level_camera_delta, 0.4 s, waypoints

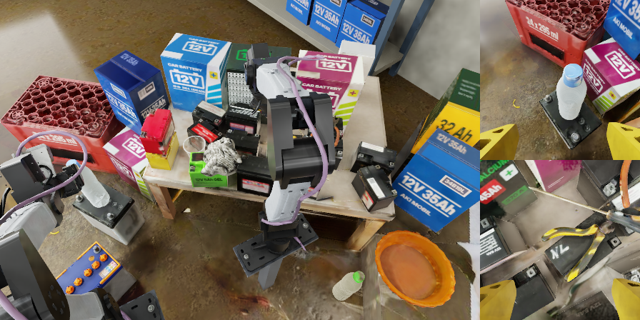R 101 644 608, 29 89 35, 74 3 -67, 70. L -466 663 409, -36 60 72, 89 0 45, 64. Camera 850, 0 82 57, 100 0 0

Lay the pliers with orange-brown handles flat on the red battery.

R620537504507512487500 L500500500500500500501
